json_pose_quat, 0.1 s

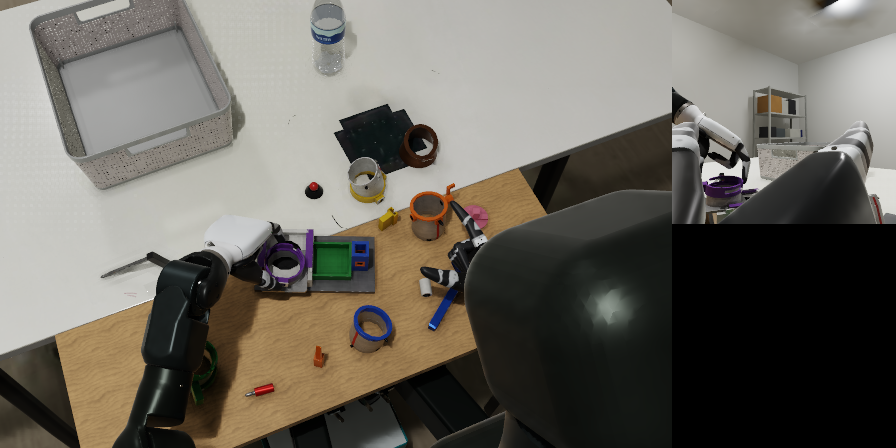R 403 -147 155, 64 59 48, 68 -73 -1, 103, tips -15 4 213, -8 124 209, -21 60 145, -42 70 137, -64 81 133. L 487 82 72, -24 -57 -78, 91 -41 1, 69, tips 21 69 187, 15 157 183, 26 99 132, 45 106 120, 66 117 112. Camera -4 184 1107, 44 -18 -88, -38 -93 0
{"right": {"position": [0.403, -0.147, 0.155], "rotation": [0.318, -0.475, -0.183, -0.800], "gripper": 0.103, "thumb": [-0.015, 0.004, 0.213], "index": [-0.008, 0.124, 0.209], "middle": [-0.021, 0.060, 0.145], "ring": [-0.042, 0.070, 0.137], "little": [-0.064, 0.081, 0.133]}, "left": {"position": [0.487, 0.082, 0.072], "rotation": [0.183, 0.795, 0.511, -0.272], "gripper": 0.069, "thumb": [0.021, 0.069, 0.187], "index": [0.015, 0.157, 0.183], "middle": [0.026, 0.099, 0.132], "ring": [0.045, 0.106, 0.120], "little": [0.066, 0.117, 0.112]}}

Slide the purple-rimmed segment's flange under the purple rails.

{"left": {"position": [0.494, 0.078, 0.074], "rotation": [0.183, 0.797, 0.508, -0.271], "gripper": 0.024}}
